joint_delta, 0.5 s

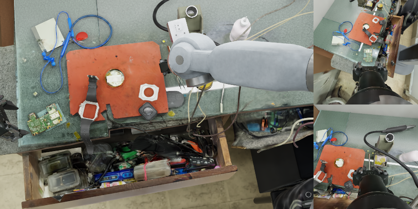R joints 25 59 -95 91 141 -19 42, 543 -140 31, 31 5 -95, 12 -99 -1, 21. L joints -50 -38 126 -99 -66 20 28, 443 260 68, 10 -29 -95, -95 -33 0, 69. Camera 134 -34 1132, 27 -4 -96, -15 -99 0

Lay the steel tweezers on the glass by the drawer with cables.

R470506508470480497491499 L500500500500500500500501
